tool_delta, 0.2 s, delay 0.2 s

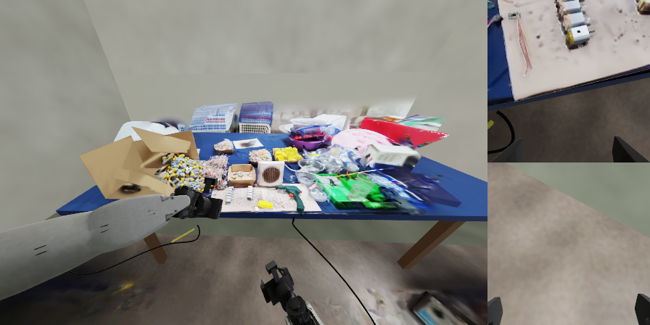R 123 763 295, -24 63 73, 89 -15 42, 89. L -124 421 386, 15 78 61, 97 0 -25, 58. Base. Camera 520, 0 48 87, 100 0 0

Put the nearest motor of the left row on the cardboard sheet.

R500500500500500500499 L500500500500500500499 B518493500
